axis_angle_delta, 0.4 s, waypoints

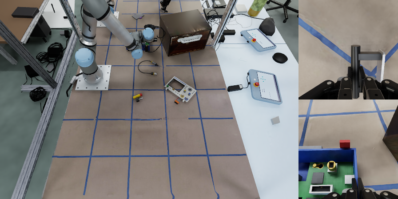R 445 -9 54, 4 64 -77, 100 -7 0, 5. L 601 483 47, -8 -6 -100, -76 -64 10, 14. Camera 436 -1136 1006, 0 49 -87, 100 -1 0

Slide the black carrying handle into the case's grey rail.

right position: 0.0 0.0 0.0; rotation: -0.24 -0.97 0.07 0.1; gripper: 0.0
left position: -6.1 -15.2 2.7; rotation: 0.17 0.00 0.99 13.7; gripper: 0.0
